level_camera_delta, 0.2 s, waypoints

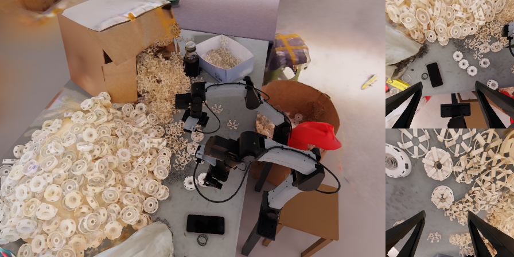R 12 1064 852, -3 100 0, -95 -3 33, 78. L 66 864 477, -41 90 16, 34 -2 94, 98. Camera 1162, 0 79 62, 100 0 0

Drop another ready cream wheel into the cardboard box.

R502524497501489495499
